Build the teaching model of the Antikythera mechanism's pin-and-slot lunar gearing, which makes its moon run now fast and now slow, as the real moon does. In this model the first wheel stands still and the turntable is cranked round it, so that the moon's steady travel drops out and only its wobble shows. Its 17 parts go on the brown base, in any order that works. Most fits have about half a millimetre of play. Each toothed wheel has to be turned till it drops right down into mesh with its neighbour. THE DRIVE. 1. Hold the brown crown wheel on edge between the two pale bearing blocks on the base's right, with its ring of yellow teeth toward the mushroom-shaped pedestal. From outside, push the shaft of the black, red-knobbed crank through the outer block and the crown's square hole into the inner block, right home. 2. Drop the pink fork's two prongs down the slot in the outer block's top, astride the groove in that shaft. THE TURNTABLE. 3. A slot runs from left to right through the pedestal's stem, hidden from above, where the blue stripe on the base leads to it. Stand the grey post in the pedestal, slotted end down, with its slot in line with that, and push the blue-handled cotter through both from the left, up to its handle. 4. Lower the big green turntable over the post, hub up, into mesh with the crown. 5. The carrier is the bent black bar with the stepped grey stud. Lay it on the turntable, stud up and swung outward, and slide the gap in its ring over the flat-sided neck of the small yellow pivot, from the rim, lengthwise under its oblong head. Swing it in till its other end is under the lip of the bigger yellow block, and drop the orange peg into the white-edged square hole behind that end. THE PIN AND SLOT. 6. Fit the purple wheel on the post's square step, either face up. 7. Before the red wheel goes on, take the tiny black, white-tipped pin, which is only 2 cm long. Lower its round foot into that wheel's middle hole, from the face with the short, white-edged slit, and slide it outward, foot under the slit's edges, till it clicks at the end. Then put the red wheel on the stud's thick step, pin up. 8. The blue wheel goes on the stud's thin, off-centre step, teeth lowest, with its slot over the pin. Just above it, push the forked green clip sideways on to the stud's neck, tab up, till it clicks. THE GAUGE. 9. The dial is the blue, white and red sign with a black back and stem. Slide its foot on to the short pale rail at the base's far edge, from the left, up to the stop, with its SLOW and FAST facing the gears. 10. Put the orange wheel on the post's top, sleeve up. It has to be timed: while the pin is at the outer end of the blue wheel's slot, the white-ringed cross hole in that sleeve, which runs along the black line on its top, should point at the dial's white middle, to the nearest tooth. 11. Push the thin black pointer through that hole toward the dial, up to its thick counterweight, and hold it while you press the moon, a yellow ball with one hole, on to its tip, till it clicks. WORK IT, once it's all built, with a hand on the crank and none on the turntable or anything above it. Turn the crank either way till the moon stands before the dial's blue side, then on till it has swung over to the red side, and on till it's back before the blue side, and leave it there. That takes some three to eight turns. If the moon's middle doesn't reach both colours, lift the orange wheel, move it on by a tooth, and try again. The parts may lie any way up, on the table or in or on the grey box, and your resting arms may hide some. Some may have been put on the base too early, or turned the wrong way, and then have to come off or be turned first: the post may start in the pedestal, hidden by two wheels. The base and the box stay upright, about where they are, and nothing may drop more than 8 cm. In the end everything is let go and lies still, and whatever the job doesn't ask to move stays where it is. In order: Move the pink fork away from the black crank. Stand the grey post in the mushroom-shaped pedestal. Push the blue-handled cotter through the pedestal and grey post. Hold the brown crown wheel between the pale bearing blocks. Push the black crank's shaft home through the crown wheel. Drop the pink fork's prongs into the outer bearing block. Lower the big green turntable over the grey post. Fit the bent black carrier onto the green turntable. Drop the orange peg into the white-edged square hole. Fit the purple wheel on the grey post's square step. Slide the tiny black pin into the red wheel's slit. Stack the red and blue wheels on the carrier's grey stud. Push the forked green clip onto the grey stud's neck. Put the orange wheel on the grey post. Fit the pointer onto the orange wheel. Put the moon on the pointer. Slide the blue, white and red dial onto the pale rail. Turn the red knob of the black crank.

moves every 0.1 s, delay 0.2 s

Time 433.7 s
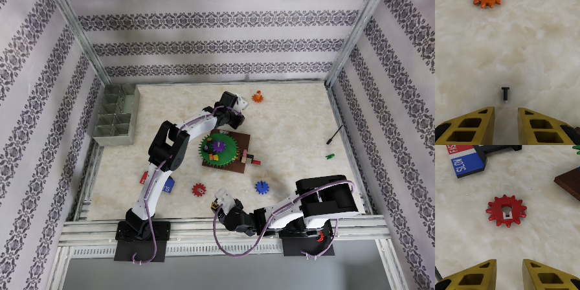C560 R494729316435547560567500574019 L523727414549572550573498432016

L502512504502498501500
L501511503
L500507502
L499502502
hold
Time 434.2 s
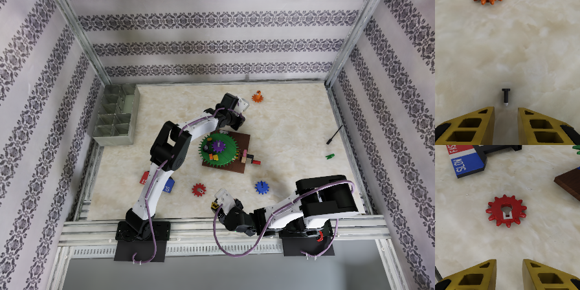C560 R494729316435547560567500574019 L523730414547572551574500433016

hold
hold
hold
hold
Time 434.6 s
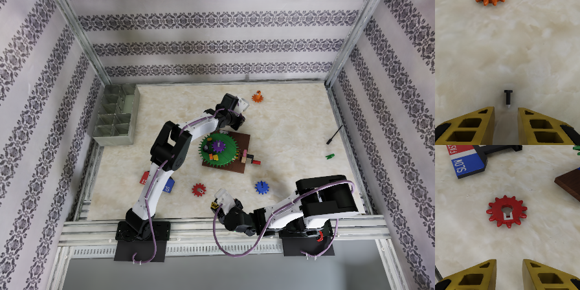C560 R494729316435547560567500574019 L523730415547571552574500433016

L503506502
L506512504499500499500
L506510504
L508508507
